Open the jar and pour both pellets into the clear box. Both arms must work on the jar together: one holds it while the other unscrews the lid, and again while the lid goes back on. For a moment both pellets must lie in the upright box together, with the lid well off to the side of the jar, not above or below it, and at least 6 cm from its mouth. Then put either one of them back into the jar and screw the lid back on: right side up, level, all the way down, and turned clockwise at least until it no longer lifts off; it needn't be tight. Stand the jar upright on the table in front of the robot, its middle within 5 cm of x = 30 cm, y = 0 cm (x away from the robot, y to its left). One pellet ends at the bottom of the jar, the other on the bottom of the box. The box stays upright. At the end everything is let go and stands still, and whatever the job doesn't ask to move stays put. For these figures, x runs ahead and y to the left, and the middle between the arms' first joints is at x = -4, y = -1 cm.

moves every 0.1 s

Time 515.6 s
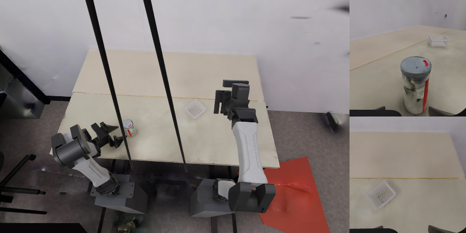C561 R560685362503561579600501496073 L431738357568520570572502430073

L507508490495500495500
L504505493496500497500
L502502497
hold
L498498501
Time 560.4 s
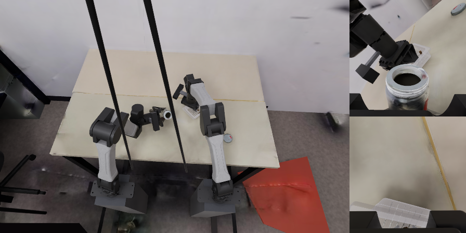C561 R537747399495598516546488588020 L490733388587523544518569430044

R500500500500500500500
hold
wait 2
R501500500500500499479
R501500500500500499479
R501501500500500500492
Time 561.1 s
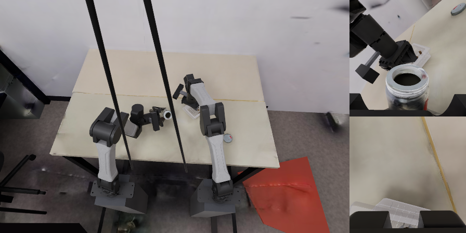C561 R537747399495598517546488588007 L490733388587523544518569430044

R501501499500500500494
R501501499500500500494
R501501498499500499494
R501498498
R501496498500500500494
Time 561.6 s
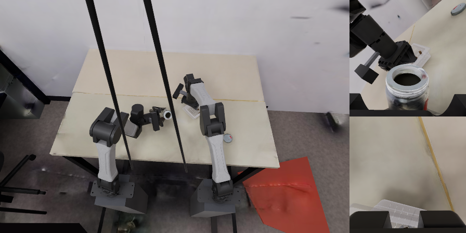C561 R537746400494598518546487588007 L490733388587523544518569430044

R500487498501500500494
R500479498
R499463497
R498449500
R492441496504503503494
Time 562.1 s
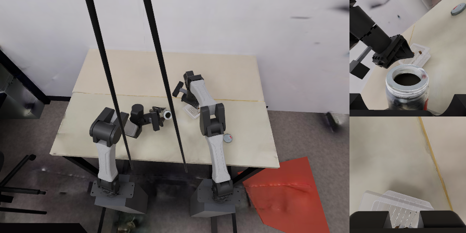C561 R537739398495599515546489588007 L490733388587523544518569430044

R486438490505506506494
R475440475508512511494
R464438466512517516494
R458440455512521519494
R457447448510523520494
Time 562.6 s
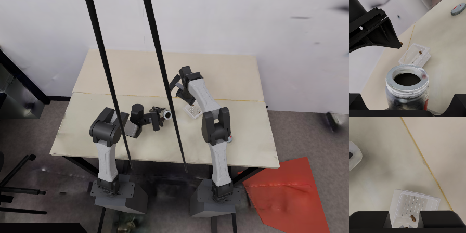C561 R525720390485594530558484580007 L490733388587523544518569430044

R458457445507524521494
R461463444506525521494
R462466445506525521494
R463468447506525521494
R469479454505524519494
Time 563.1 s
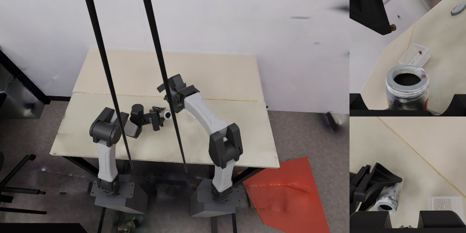C561 R504707372469582548577493563007 L490733388587523544518569430044

R475492461504524516494
R488508475501520510494
R497517486499516506494
R505516495499512503494
R509512497499509501494
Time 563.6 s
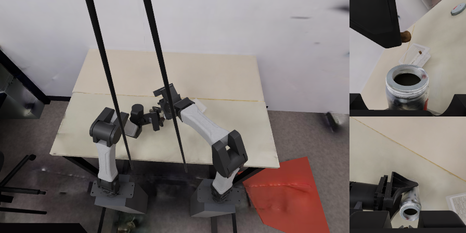C561 R495709366466576556586501550007 L490733388587523544518569430044

R509508496499506499494
R509506495499505499494
R509506495499505499494
R509506495499504499494
R510506494498504498494
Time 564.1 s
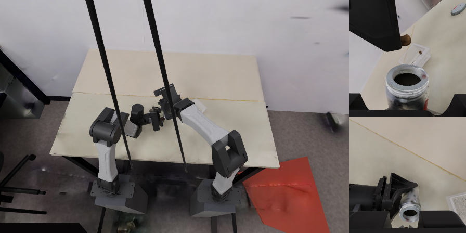C561 R495709366467575557587502549007 L490733388587523544518569430044

R510506494498504498494
R509505494499504498494
R509505494499504498494
R509505494498504498494
R509506494498504499494
R509505494498504499494
R509505494498503499494
R509505494498503498494
R509505494498503498494
R509505494498503499494
R509505494498503499494
R509505494498503499494
R509505494498503498494
R509505494498503498494
R508504495499503499494
R508504495499503499494
R508504495499503499494
